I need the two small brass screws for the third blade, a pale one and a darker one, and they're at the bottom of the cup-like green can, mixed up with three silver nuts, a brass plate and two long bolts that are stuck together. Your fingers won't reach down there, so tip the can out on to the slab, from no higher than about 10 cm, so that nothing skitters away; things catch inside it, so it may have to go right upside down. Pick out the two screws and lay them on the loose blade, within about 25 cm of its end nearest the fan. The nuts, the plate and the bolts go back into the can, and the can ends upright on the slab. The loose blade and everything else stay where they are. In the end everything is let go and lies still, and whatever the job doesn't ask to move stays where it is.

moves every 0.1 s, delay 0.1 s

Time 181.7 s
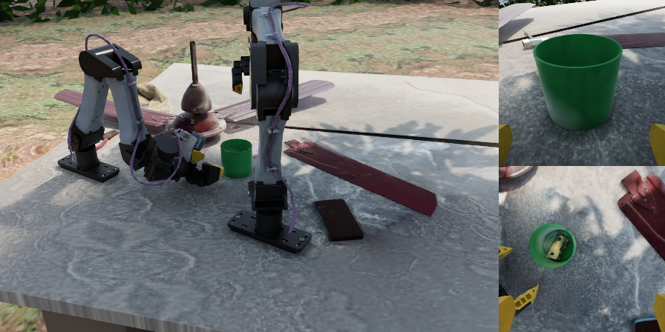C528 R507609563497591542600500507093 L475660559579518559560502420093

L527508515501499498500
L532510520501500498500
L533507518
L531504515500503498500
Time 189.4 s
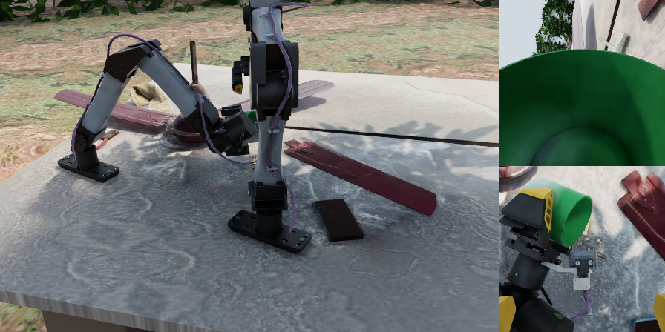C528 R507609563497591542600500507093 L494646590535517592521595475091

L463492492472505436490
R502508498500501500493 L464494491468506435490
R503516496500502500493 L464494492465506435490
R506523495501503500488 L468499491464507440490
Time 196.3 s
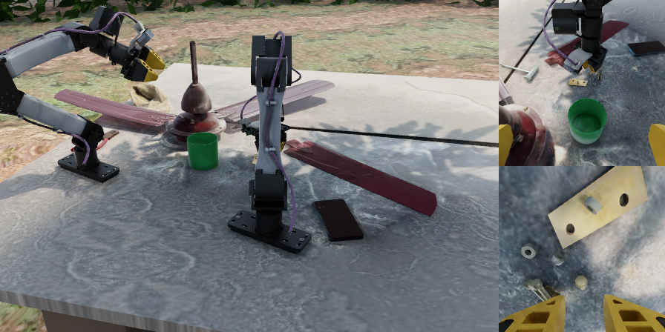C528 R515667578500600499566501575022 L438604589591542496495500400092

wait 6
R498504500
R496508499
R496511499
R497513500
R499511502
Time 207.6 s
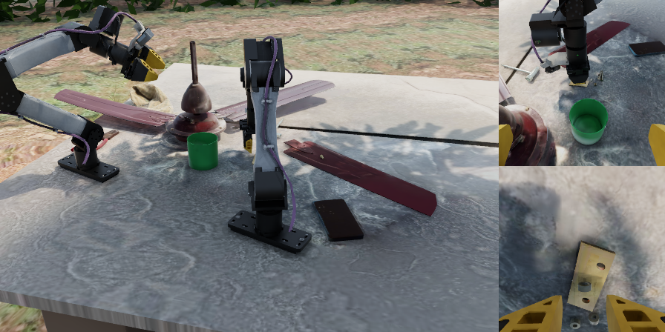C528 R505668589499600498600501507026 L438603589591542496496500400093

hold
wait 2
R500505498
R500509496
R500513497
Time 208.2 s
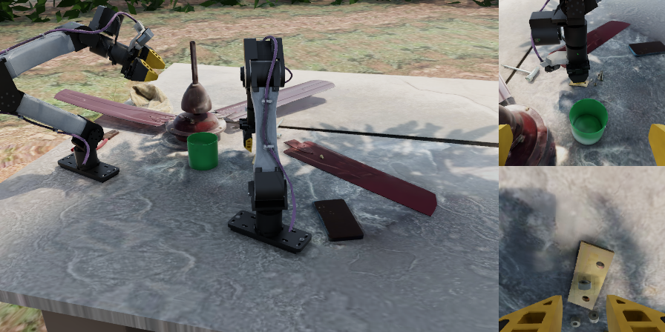C528 R505668589499600499600501507026 L438603589591542496496500400093

R500513499
R500512503
R500513502
R500512501
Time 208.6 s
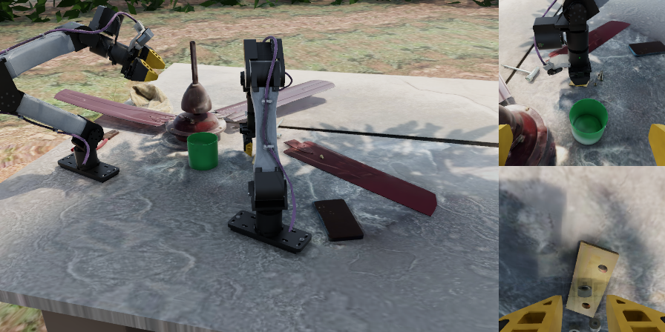C528 R505670588499600499600501507026 L438603589591542496496500400093

R500512501
R500510501
R500509500
R500509499
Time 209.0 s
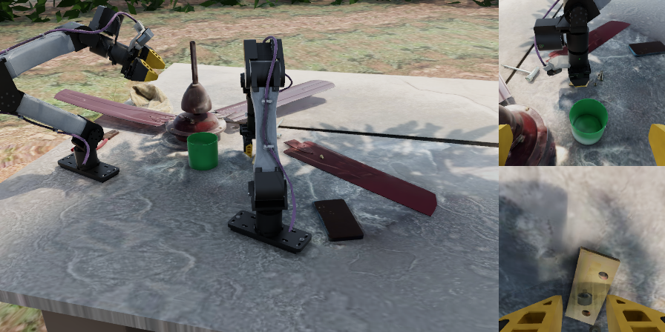C528 R505671589499600500600501507026 L438603589591542496496500400093

R500509498
R500508498
R500509498
R500508498
R500507498
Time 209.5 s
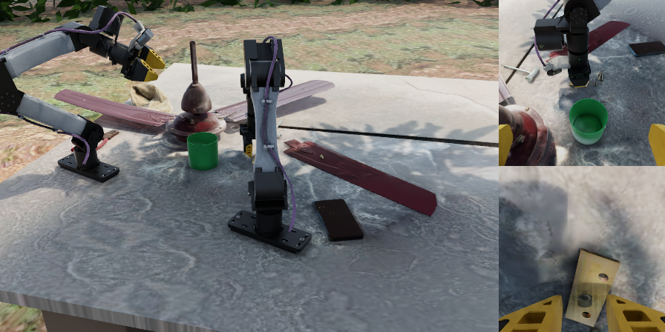C528 R505672589499600501600501507026 L438603589591542496496500400093

R500507498
R500507498
R500506498
R500505498
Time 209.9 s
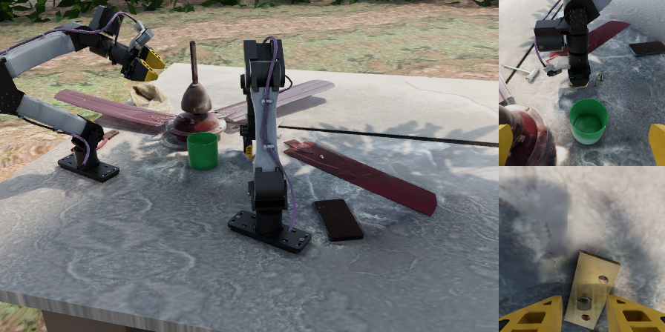C528 R505673589500600500600500507026 L438603589591542496496500400093

R500502499
hold
hold
R500500500500500500473
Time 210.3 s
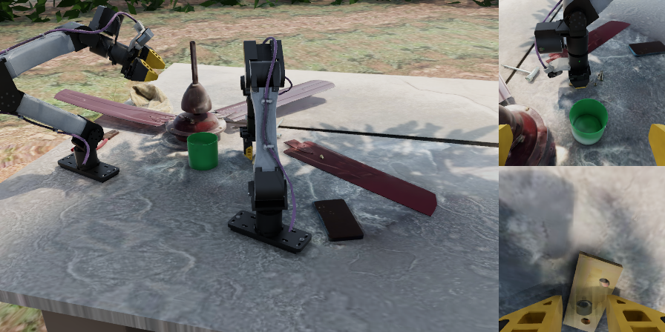C528 R505673588500600499600500507026 L438603589591542496496500400093

R500500500500500500473
R499500500500500501490
R499500500500500501491
R499500500500500501491
R499500500500500501491
R499488500
R499476500
R496457500
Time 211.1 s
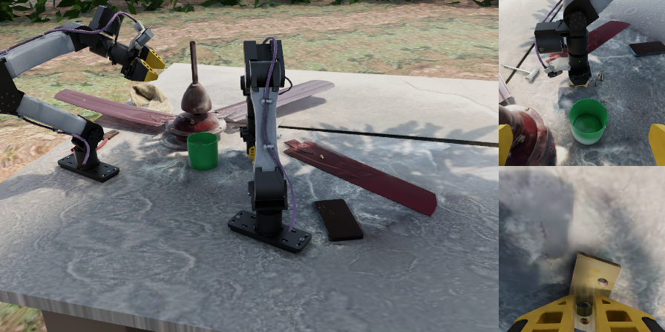C528 R505673588500600499600500507009 L438603589591542496496500400093

R492437500
R476424497501502500491
R462417491501504500491
R444429483500506500491
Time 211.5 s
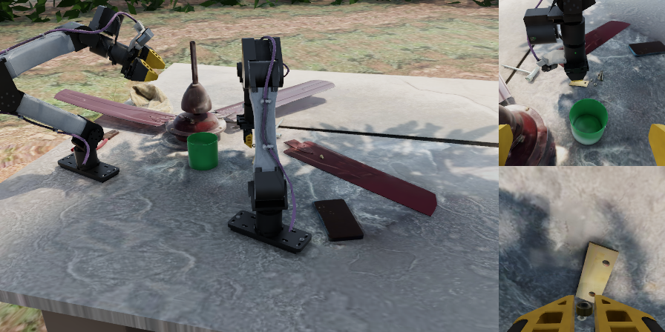C528 R501662591500600499600500507009 L438603589591542496496500400093

R434445479499508500491
R432468476498510500491
R433482478498512500491
R450491484499512500491
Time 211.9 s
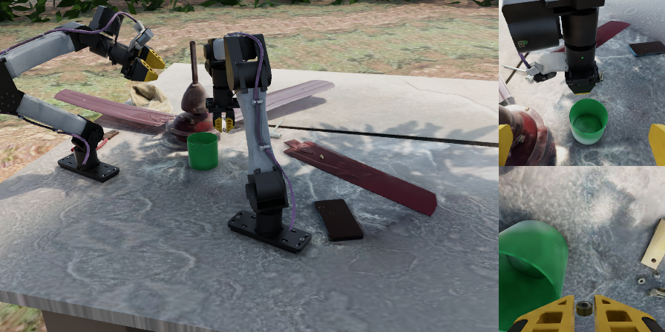C528 R478649587500600500600500506009 L438603589591542496496500400093

R464496489498512500491
R484497494498510500491
R496494498499508500491
R502491499499505500491
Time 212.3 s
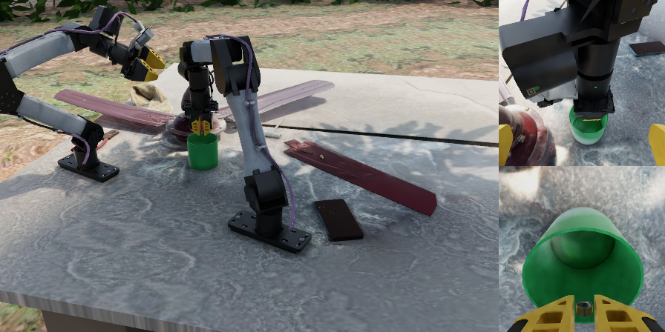C528 R465650583500600500600500498009 L438603589591542496496500400093

R503491500499503501491
R503491500
R503492499
R503493499
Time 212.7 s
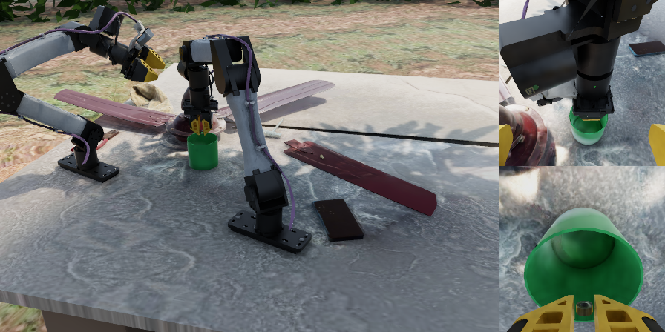C528 R464649583500600500600500496009 L438603589591542496496500400093

R503496498
R503498499
R502499500
hold
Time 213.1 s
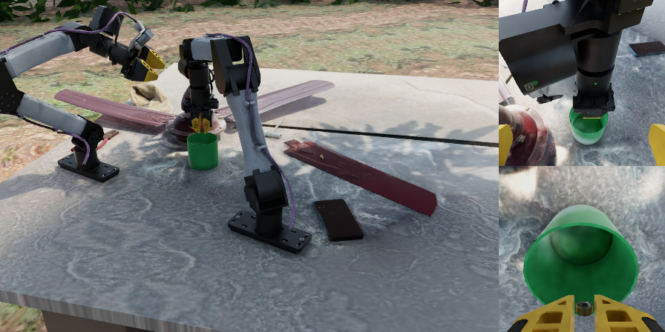C528 R465648583501600499600499496009 L438603589591542496496500400093

hold
hold
hold
R498506504
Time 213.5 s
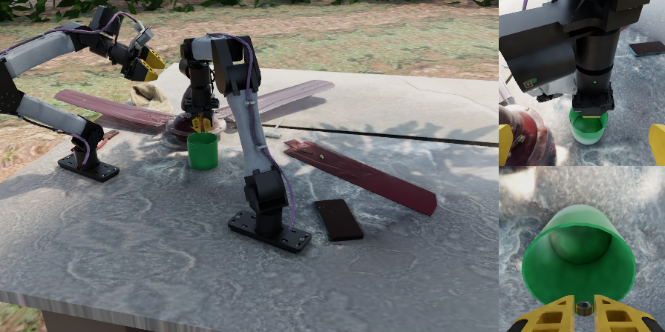C528 R465648583500600499600500495010 L438603589591542496496500400093

R496513507
R496523507
R496531507
R497533506
R497534505
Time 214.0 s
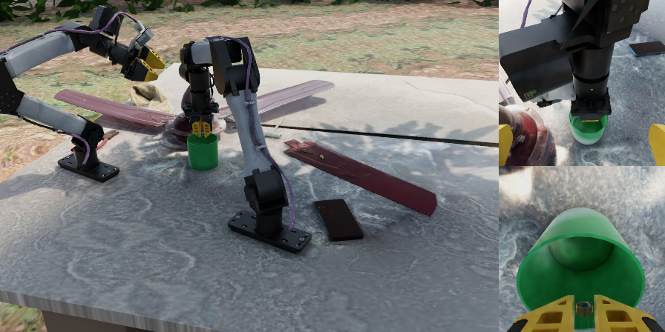C528 R465653583501600497600499496010 L438603589591542496496500400093

R497525506
R497517506
R497511505503500500514
R498509503502500500508
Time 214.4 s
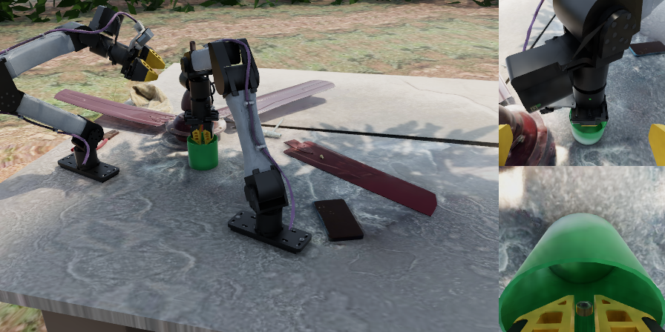C528 R465658584500600498600500495011 L438603589591542496496500400093

R499509502501500500505
R499509501
R499507501
R499505501
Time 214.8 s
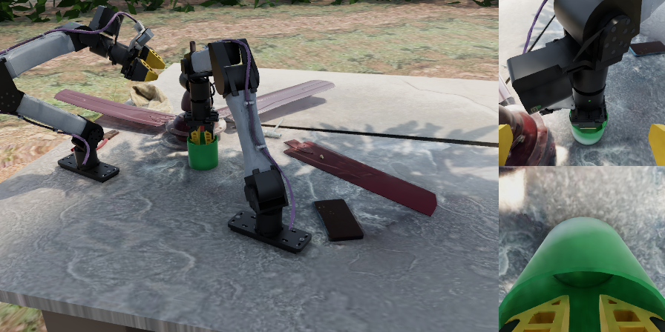C528 R465659584500600499600500495017 L438603589591542496496500400093

R499503501
R499489500
R500475499
R503454500
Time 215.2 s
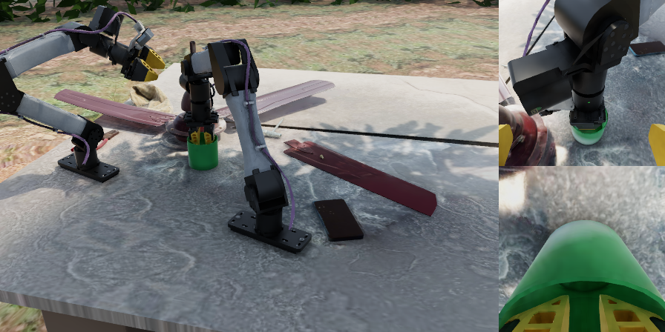C528 R464659585500600499600500495017 L438603589591542496496500400093

R507436499
R536448496498503499509
R566469492496505497509
R587497490493507497514
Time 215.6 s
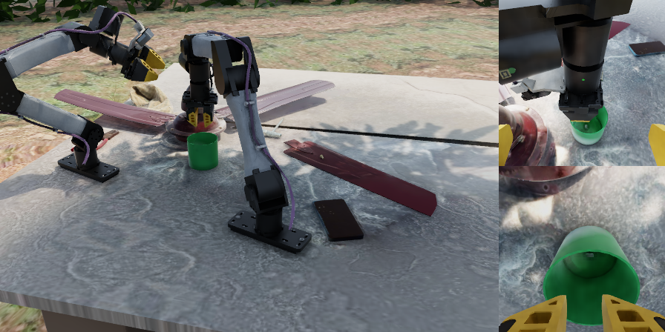C528 R466646589498600503600503493023 L438603589591542496496500400093

R588503492497506498510
R573512496502502500513
R560520504506499501508
R543525510508497501508
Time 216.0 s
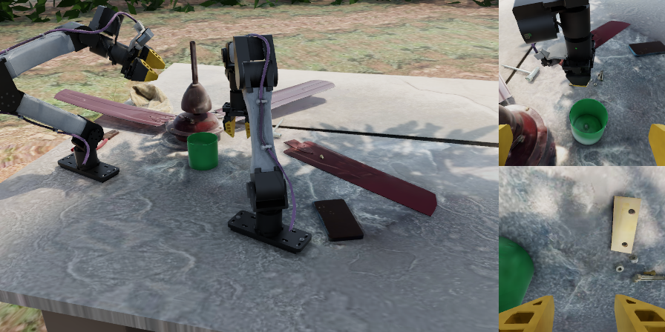C528 R495655585501600491598498480040 L438603589591542496496500400093

R531526514510496501500
R517522514509496500500
R507519512508495500500
R502508512507496500500
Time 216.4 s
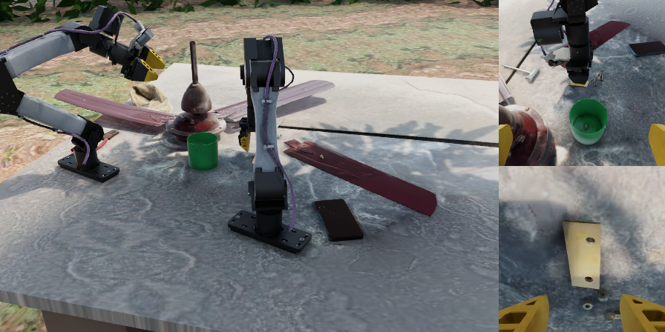C528 R505666586500600494598499480046 L438603589591542496496500400093

R501503508505496500500
R502498506503497500500
R502498503502497499500
R502497502
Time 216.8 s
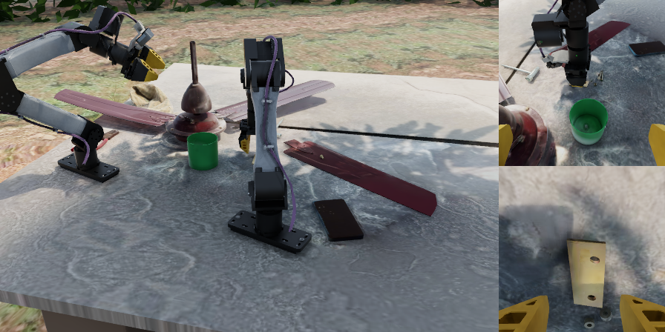C528 R505668588499600498598500481046 L438603589591542496496500400093

R502497501
R501497500
R501497500
R501498500
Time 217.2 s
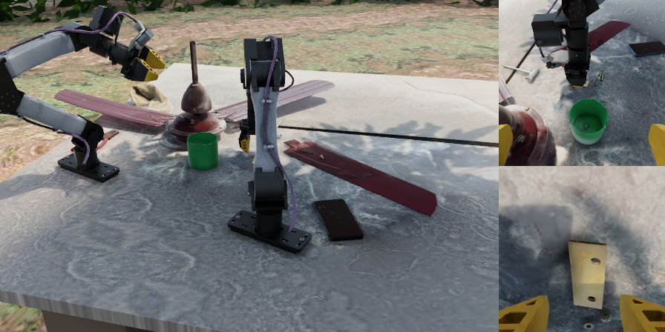C528 R505668588499600499599500483046 L438603589591542496496500400093

R501498500
R501498500
R501498500
R501498500
R501498500
R501498500
R502502501
R503506501
R503510501
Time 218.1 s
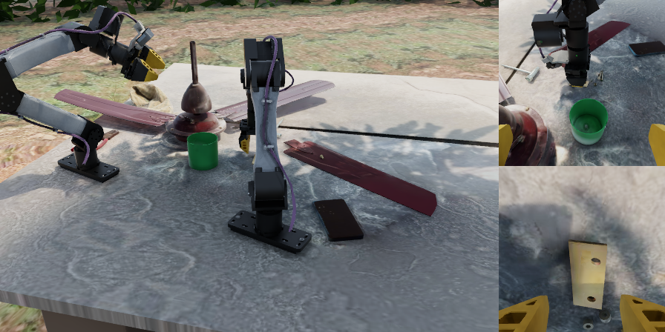C528 R505669588499600499599500484046 L438603589591542496496500400093

R503513501
R502513502
R502514503
R502513503
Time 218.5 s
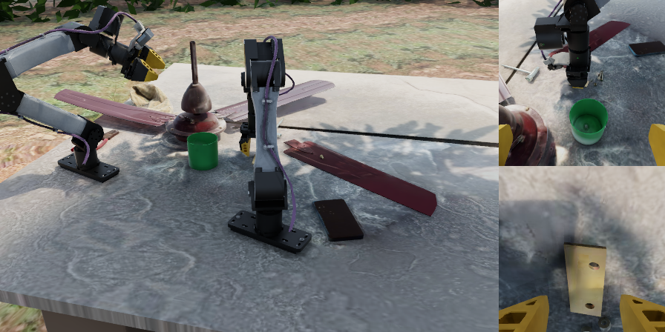C528 R505671588499600499599500483046 L438603589591542496496500400093

R502513502
R502512501
R502511500
R502511499
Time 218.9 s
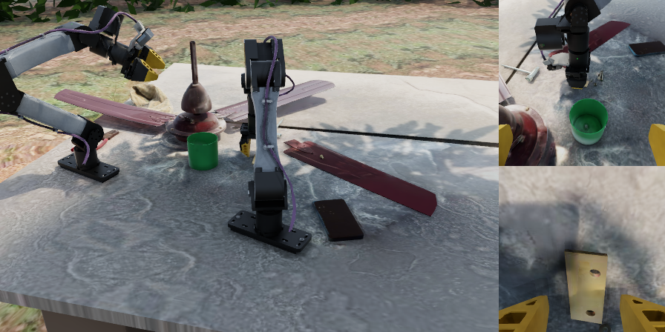C528 R505671589499600501599501483046 L438603589591542496496500400093

R502510499
R502509499
R501505499
hold
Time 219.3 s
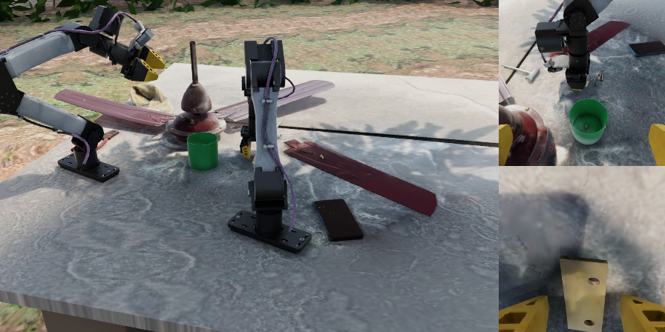C528 R506674588499600499599500483046 L438603589591542496496500400093

hold
hold
R500500500500500500460
R500500500500500500460
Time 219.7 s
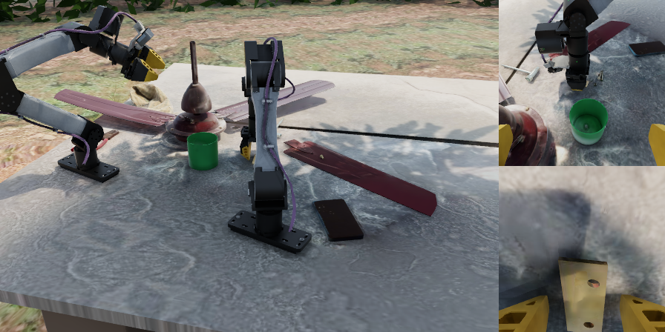C528 R506674588500600499599500483036 L438603589591542496496500400093

R500499500500500500474
R499499500500500500478
R499500500500500500478
R500500500500501500478
R499488500
R499477500
R497458500
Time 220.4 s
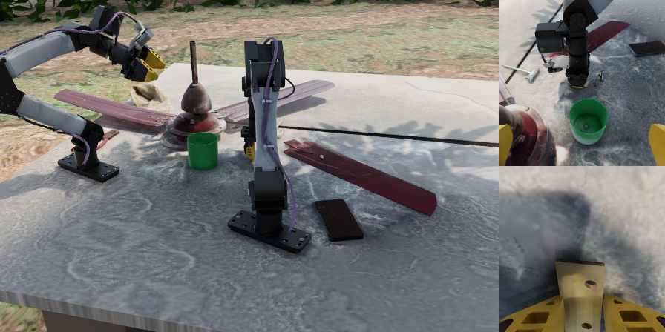C528 R506674588500600499599500483023 L438603589591542496496500400093

R494440500
R479426499501502501490
R465418493501504501490
R447421487500506500490
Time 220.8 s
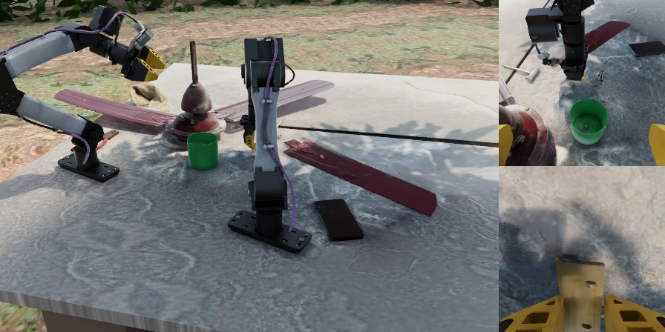C528 R504660591500600499598500482023 L438603589591542496496500400093

R434429482499507500490
R427449478498509500490
R426467477497512500490
R434486478496513500490
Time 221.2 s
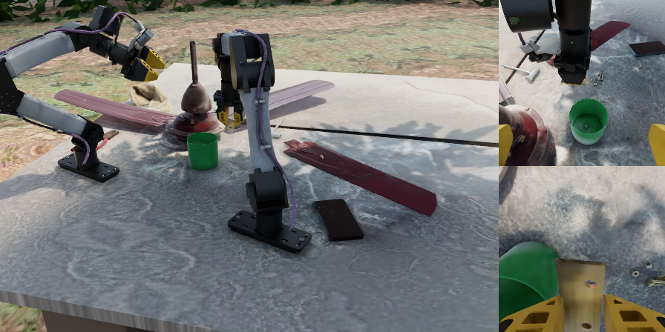C528 R483645590499600503598502481023 L438603589591542496496500400093

R440500482495513499490
R464513487495511499490
R483518491496509499490
R495510494498507500490
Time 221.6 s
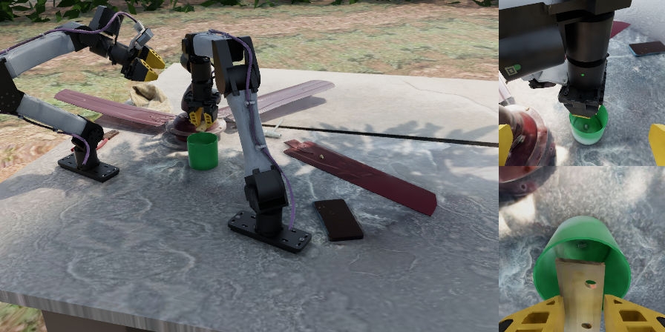C528 R465646586500600500597500475023 L438603589591542496496500400093

R498504498500505500490
R497499501501503501490
R497498500
R497498500
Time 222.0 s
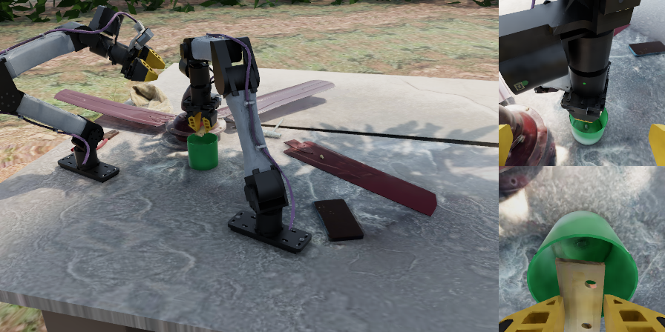C528 R465648585500600499596499472023 L438603589591542496496500400093

R498498499
R498498499
R498498499
R498498499
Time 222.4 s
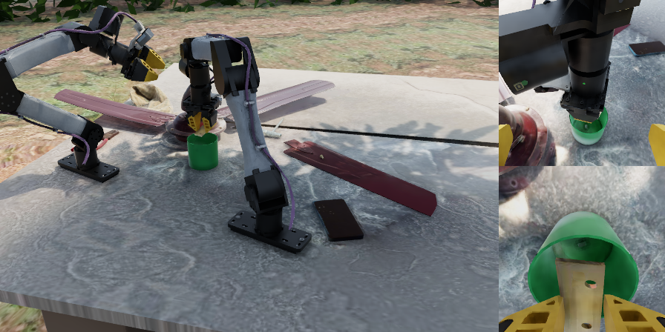C528 R465648585500600499595499470023 L438603589591542496496500400093

R499498499
R499498500
R499498500
R499498500
R499498500
R499498500
R499498500
R500498500
R500498500
hold
R499505499
R499513499
R499519499
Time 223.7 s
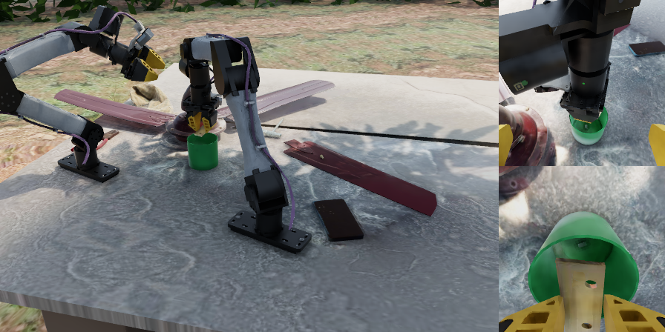C528 R465649585500600499595499469023 L438603589591542496496500400093

R499520500
R498512503
R498506503
R498502502
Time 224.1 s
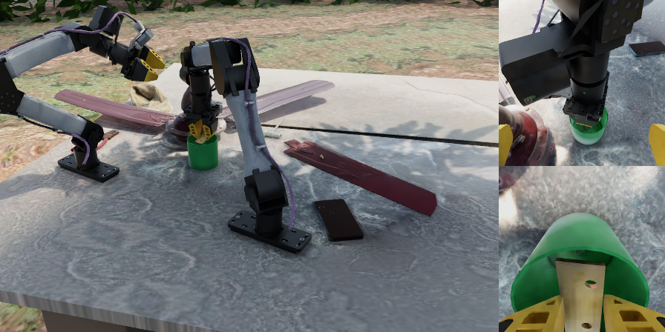C528 R465654584501600498595499469023 L438603589591542496496500400093

hold
hold
hold
hold
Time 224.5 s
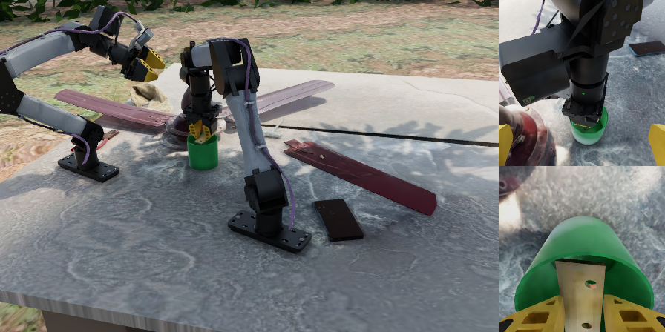C528 R465655585500600499595499469023 L438603589591542496496500400093

R500499500501500500514
R500498500501500501508
R499498500501500501506
R499497500
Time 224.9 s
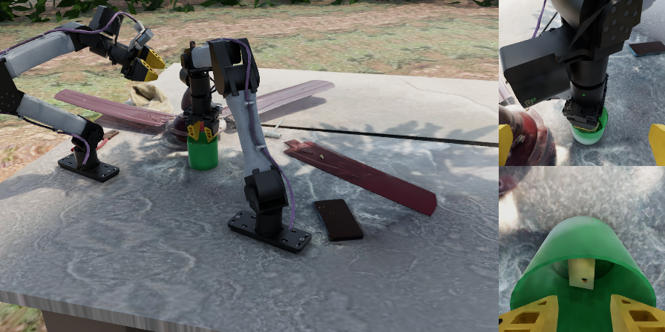C528 R465655585501600498595499469031 L438603589591542496496500400093

R500496501
R500496500
R500496500
R500486500
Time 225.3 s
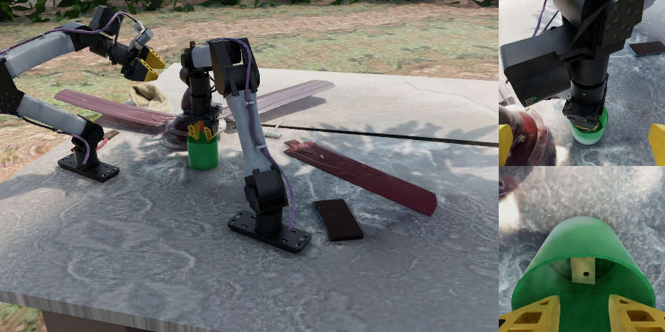C528 R465655585500600499595500469030 L438603589591542496496500400093

R500476500
R514465497499502500500
R529458493499503499500
R554471483496505498495
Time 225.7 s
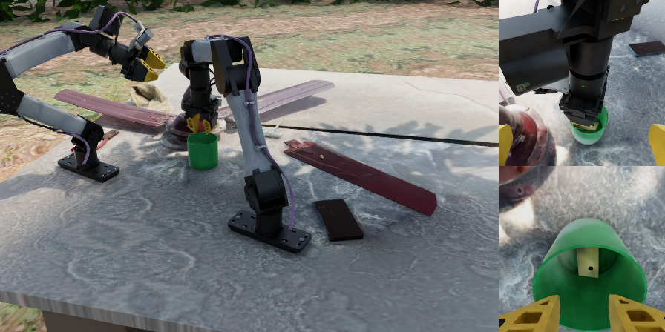C528 R465648586499600502595502469030 L438603589591542496496500400093

R574483481496507498495
R581509479495506498500
R575529480495504498500
R564543488498501499500
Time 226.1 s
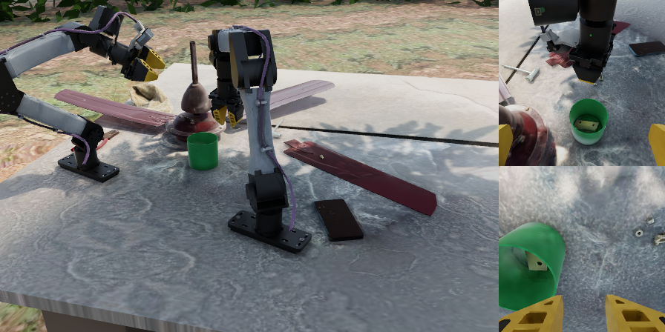C528 R487643580500600500591500459025 L438603589591542496496500400093

R557547495501500500500
R545545503504499501500
R533542507505498501500
R517536511506496500500
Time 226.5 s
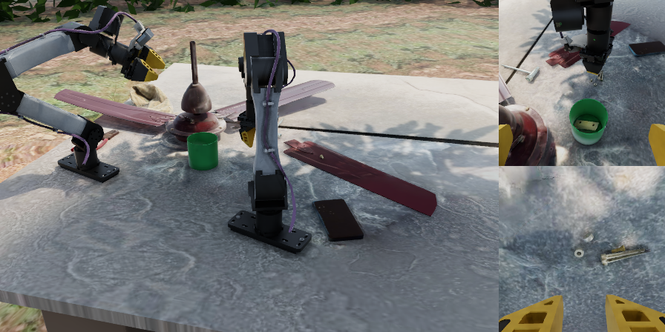C528 R506658574500600495589497454025 L438603589591542496496500400093

R507532511505496500500
R503522511503497500500
R503515509
R503512505
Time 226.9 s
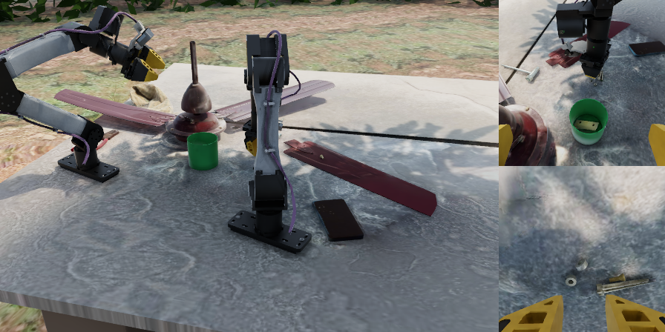C528 R508664576500600500589500455025 L438603589591542496496500400093

R503512502
R503512500497498500500
R503512499497499500500
R503509499
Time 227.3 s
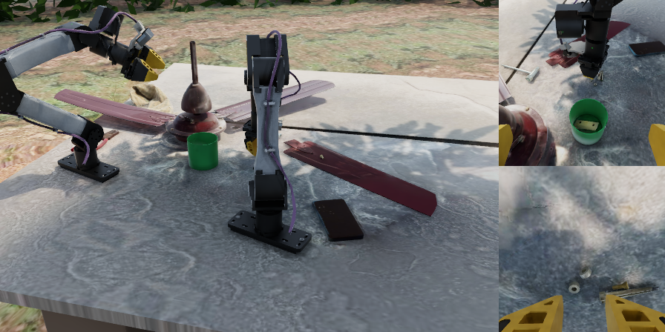C528 R508666577500600501590501456025 L438603589591542496496500400093

R502504499
hold
hold
hold
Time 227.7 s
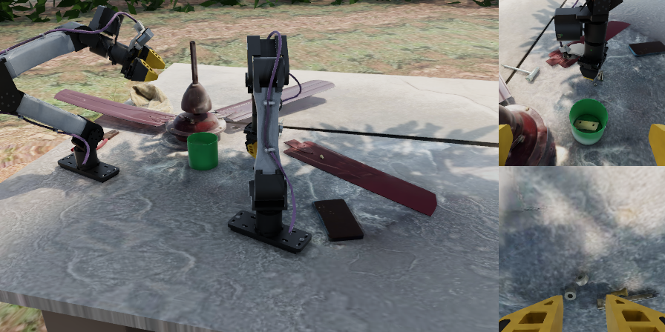C528 R509667577500600500590500457025 L438603589591542496496500400093

R499505500
R498510501
R499514501
R499515500
R499513500
R499511501
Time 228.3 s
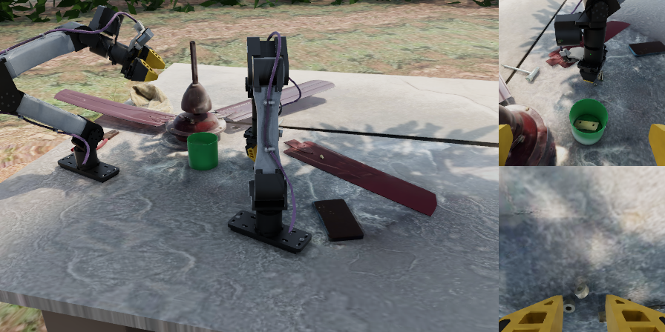C528 R509671577500600499590500457025 L438603589591542496496500400093

R499508501
R499507501
R499504500
R499503500
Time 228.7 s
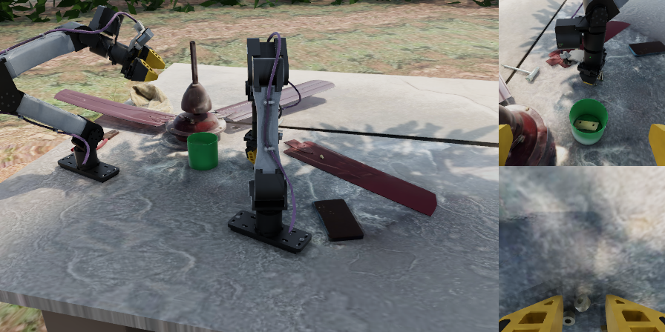C528 R509673577500600500590500457025 L438603589591542496496500400093

R498502499
R499502499
R499502499
R499502498
R499501498
